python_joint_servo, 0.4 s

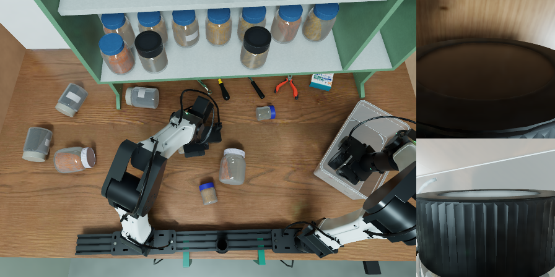R joints -44 103 60 -48 -15 -88, 240 -424 46, 18 21 -96, 68 -73 -4, 83. L joints -27 112 69 -39 -6 56, 340 100 38, 17 4 -98, -98 -13 -18, 84. Camera 22 34 916, 35 1 -94, -1 -100 -2
right.servo_j([-0.766, 1.806, 1.044, -0.839, -0.266, -1.529])
right.gripper.move(0.083)
left.servo_j([-0.480, 1.957, 1.204, -0.689, -0.100, 0.978])
left.gripper.move(0.084)

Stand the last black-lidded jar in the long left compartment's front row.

right.servo_j([-0.823, 1.647, 1.179, -1.006, -0.356, -1.555])
right.gripper.move(0.068)
left.servo_j([-0.455, 1.749, 1.146, -0.643, -0.063, 0.877])
left.gripper.move(0.069)
